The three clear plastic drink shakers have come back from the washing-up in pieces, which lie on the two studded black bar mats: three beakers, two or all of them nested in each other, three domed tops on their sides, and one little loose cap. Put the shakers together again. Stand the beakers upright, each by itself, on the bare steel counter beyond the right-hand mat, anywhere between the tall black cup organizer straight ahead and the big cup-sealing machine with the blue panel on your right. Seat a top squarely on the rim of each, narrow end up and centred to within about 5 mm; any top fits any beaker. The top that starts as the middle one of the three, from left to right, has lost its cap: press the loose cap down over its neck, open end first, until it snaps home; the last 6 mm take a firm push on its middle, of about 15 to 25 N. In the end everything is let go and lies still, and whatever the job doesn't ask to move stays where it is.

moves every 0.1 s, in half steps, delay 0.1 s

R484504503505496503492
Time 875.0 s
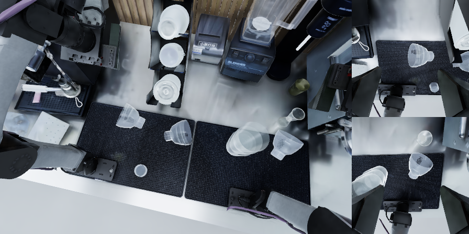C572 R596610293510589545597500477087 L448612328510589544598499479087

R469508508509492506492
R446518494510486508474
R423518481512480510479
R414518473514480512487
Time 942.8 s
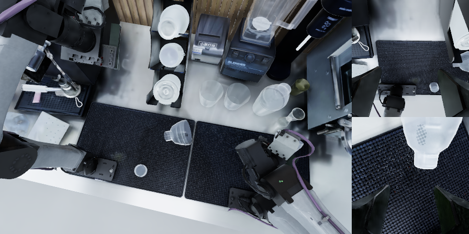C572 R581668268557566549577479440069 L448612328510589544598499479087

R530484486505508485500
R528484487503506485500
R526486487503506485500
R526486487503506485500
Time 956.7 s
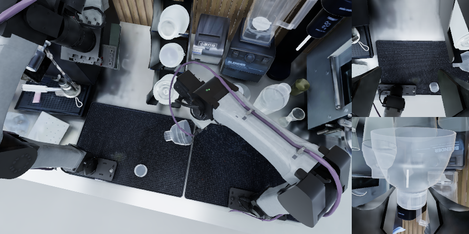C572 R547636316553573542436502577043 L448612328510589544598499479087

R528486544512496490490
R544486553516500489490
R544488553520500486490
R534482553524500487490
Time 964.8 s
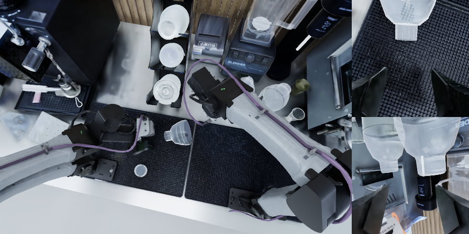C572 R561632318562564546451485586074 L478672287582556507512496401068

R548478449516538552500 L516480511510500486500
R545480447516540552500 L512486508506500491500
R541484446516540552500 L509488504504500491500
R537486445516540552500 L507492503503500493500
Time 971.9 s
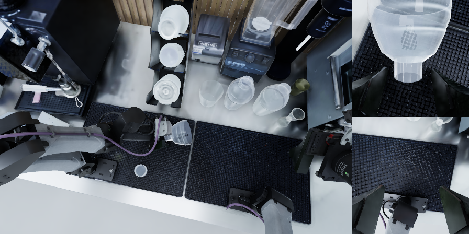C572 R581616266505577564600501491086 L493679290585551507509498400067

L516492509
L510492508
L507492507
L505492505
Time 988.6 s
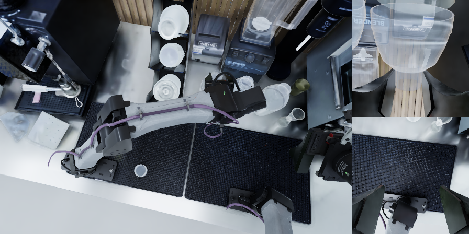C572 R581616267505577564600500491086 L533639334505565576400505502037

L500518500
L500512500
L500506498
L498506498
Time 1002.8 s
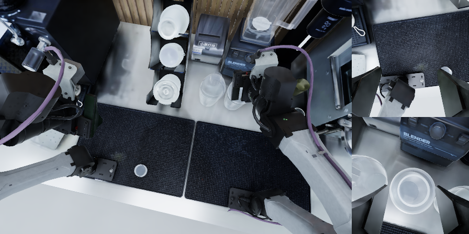C572 R557640329497549587599492508073 L439616292522577559594500465087

R498498502
hold
hold
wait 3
R500502498500500500460
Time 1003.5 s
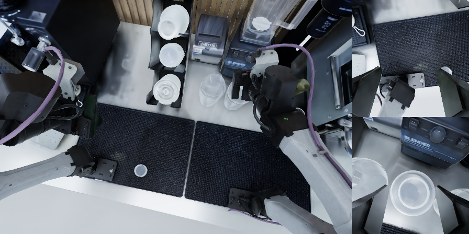C572 R557639329496548587599492509073 L439616292522577559594500465087

R500502498500500500460
R500500498500500500460
R500502498498500500460
R500502498500500500460
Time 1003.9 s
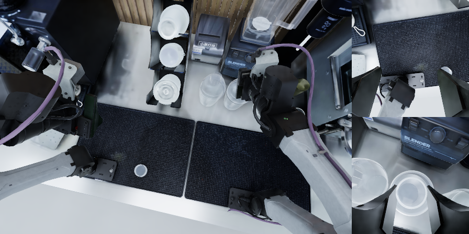C572 R557639329496548587599492509044 L439616292522577559594500465087

R500502498500500500460
R500498498497500505490
R499496496494500509490
R502488498492500514490
R502484500491502516490
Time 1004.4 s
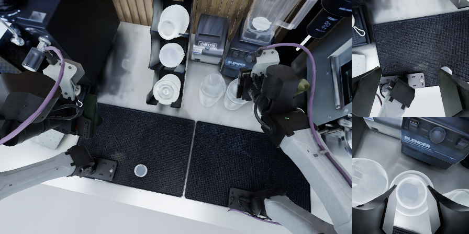C572 R557639330495549587599493509044 L439616292522577559594500465087

R502492500492502514490
R497502496492502512490
R497512492491502508490
R497510492493502507490
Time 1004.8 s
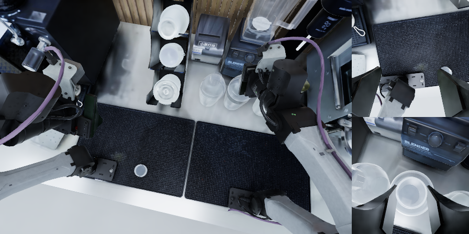C572 R558636330493549587600497509044 L439616292522577559594500465087

R499506494495502505490
R499504494495502505490
R499502496
hold
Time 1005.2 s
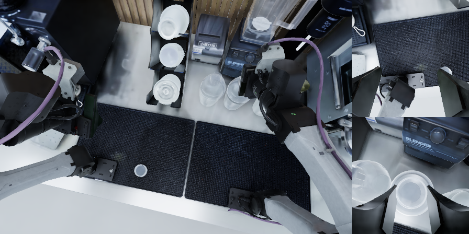C572 R557637330493551586600499509044 L439616292522577559594500465087

hold
hold
hold
hold
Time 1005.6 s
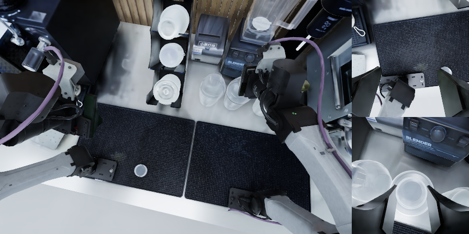C572 R557637329493552585600500508044 L439616292522577559594500465087

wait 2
R500500502
R501502504502500500490
R501506504
R501508504
R501510504
R500514502
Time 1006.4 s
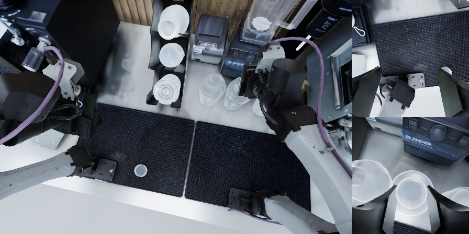C572 R557638330493553585600500508044 L439616292522577559594500465087

R498512502
R500512500
R500514500
R500516498
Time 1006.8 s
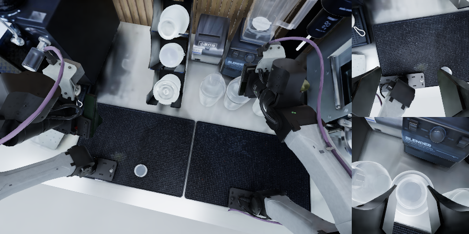C572 R557637330493552585600500508044 L439616292522577559594500465087

R500516498
R500516498
R500514498
R500508500
hold
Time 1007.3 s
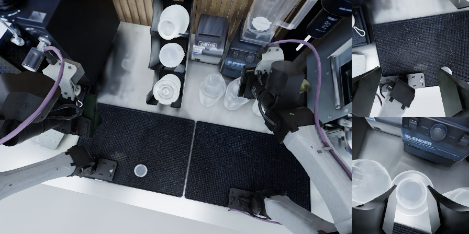C572 R557639330493552585600501508044 L439616292522577559594500465087

hold
hold
hold
L501500508
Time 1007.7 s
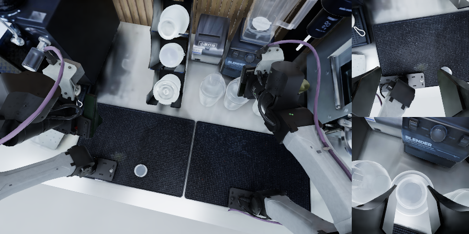C572 R557639330493551586600501508044 L439616292522577559594500465087

L503498514502500498500
R499504496 L492496534502490500500
R501504496 L487496551504482499500
R501504496 L480498567502474500500
R501504496 L477500577502474500500
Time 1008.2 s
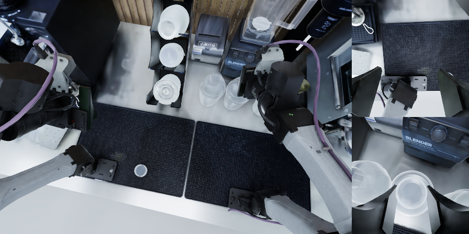C572 R557639330492551586600501508044 L434615296513577563597502477087

R501504496 L491502561500486500500
R501504496498500500526 L484502556502488498500
R501504496498500500526 L469500552502484498500
R501504496498500500523 L472500546501486496500
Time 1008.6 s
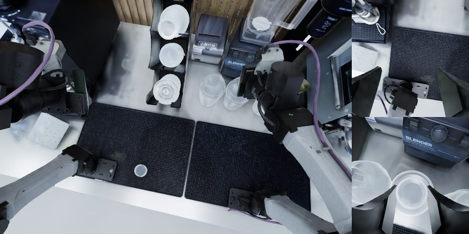C572 R557640330492551586600501508056 L427616304500577564600504495087

L464500537503484495500
L455496533505482495500
L464496527505486495500
L458492516507486495500
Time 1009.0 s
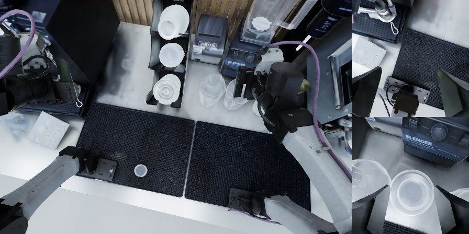C572 R557640330492551586600501508069 L417615307488577562599504513087

L452490507511484494500
L436484493515472495500
L434484486516468497500
L464486492514484497500
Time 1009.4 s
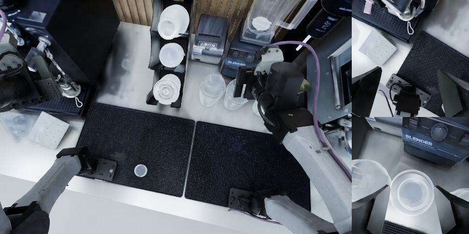C572 R557640330492551586600501508069 L406615305476576560594503533087

R503502481494500499500 L466490492514486499500
R506504464487500498500 L461490489514484501500
R506486442486502499500 L453492486513478502500
R507466426486504499500 L455494490511480502500
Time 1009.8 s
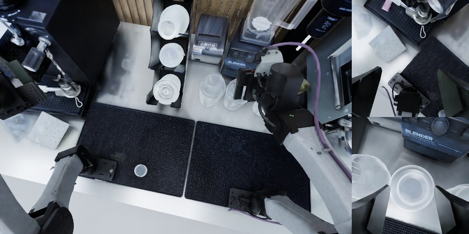C572 R558641327493554584600501508069 L398612299464572560587502550087

R506466442490504500500 L476498504509494503500
R480464447490502502500 L491500516508502501500
R457464453488500502500 L500500522508510501500
R456468461492502501500 L500502522506510499500
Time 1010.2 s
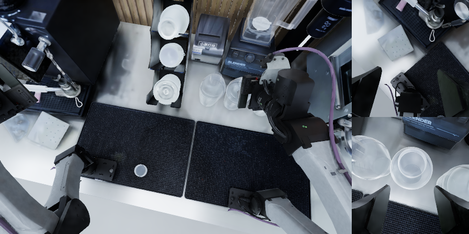C572 R556638317491561579600502510069 L394611296458571557581502558087

R450476460492498499500 L500502522506510499500
R450492458489498498500 L500502522506508499500
R441498456489496496500 L499504518504506499500
R437500457491492496500 L498504513
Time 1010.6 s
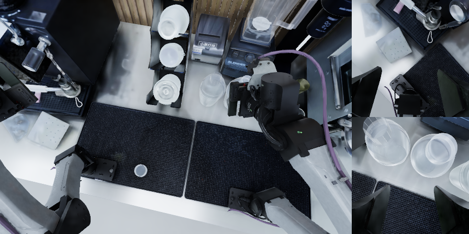C572 R547637311487565575599502515069 L394611298459570559583501556087

R438502459491492496500 L499502508
R438504462493492495500 L501502504
R434506463493490495500
R433510465493488493500
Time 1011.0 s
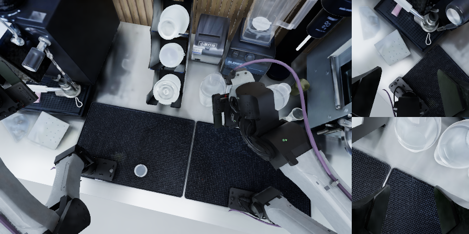C572 R534640302479570568596502527069 L394611299460569560583500555087

R431514468492488491500
R429514468492488491500
R427512469495488493500
R425510469497486492500
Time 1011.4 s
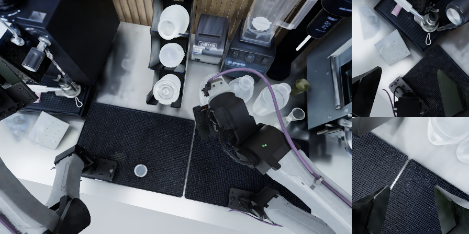C572 R524644296474574562593501537069 L394611299460569560583500555087

R450504483499494494500
R450504483499494496500
R443504480501492496500
R426508471499486494500
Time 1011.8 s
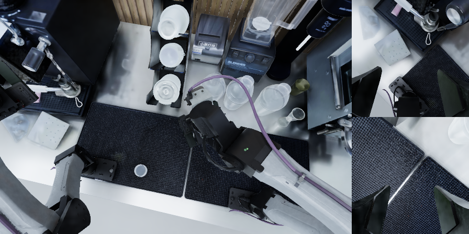C572 R514647290471577557589501546069 L394611299460569560583500555087

R442504482501492496500
R442504482502494498500
R437504479504492497500
R419508470504488497500
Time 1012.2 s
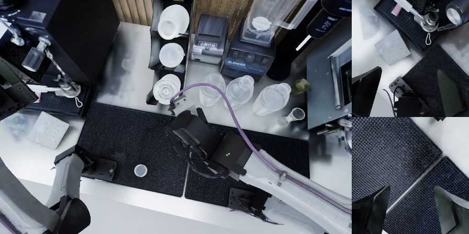C572 R505650285468580551584500554069 L394611299460569560583500555087

R438504483504494499500
R438504483504494501500
R431504480505494503500
R413508469505490503500
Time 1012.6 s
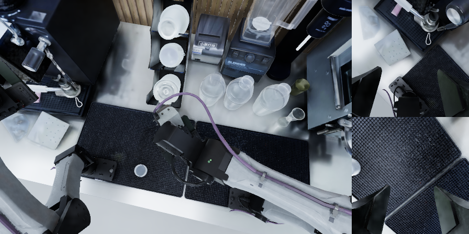C572 R497653279466582546580499560069 L394611299460569560583500555087

R431504480505494503500
R435506479505494503500
R431506476505494505500
R416514462505490505500
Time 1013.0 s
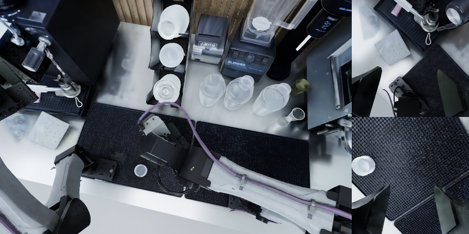C572 R488657273463583542575500566069 L394611299460569560583500555087

R432510474505494503500
R436514473505496503500
R438512475505496503500
R435516467504494501500
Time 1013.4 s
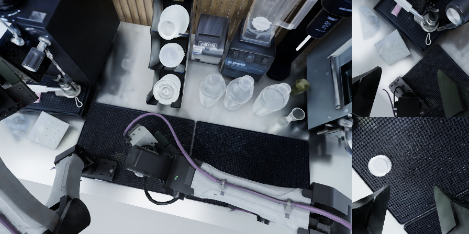C572 R480660267460583538570501571069 L394611299460569560583500555087

R441518468504494501500
R457508486506498501500
R464506490507500503500
R464506492507502503500
